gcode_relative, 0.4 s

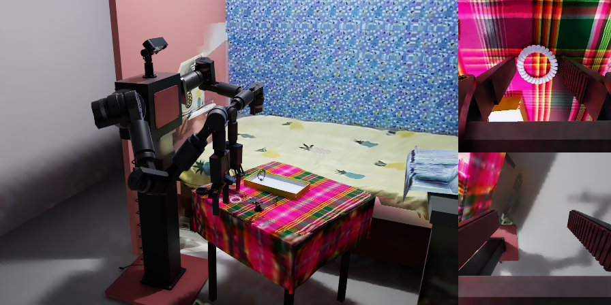R 451 -434 137, 2 0 -100, -1 -100 0, 86. L 331 39 10, 0 0 -100, -92 39 0, 59. Camera 930 -1681 847, -32 88 -34, 94 34 0

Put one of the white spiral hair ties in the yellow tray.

T2 G91 G1 X-1.9 Y-0.4 Z2.5 A0.1 B0.2 C0.0 S45.4
